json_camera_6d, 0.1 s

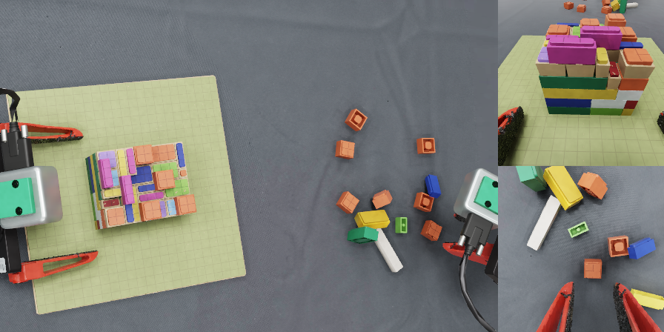R 218 68 804, -56 1 83, 42 -86 29, 30. L -153 26 692, 72 -6 69, 14 99 -6, 98. Camera 704, 39 -11 -91
{"right": {"position": [0.218, 0.068, 0.804], "rotation": [-0.717, -0.512, -0.474, 0.418, -0.859, 0.295], "gripper": 0.030}, "left": {"position": [-0.153, 0.026, 0.692], "rotation": [0.679, -0.143, -0.720, 0.144, 0.988, -0.060], "gripper": 0.098}}

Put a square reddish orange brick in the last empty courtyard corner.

{"right": {"position": [0.216, 0.069, 0.807], "rotation": [-0.718, -0.507, -0.478, 0.416, -0.862, 0.290], "gripper": 0.030}, "left": {"position": [-0.157, 0.029, 0.697], "rotation": [0.686, -0.147, -0.712, 0.151, 0.987, -0.059], "gripper": 0.098}}
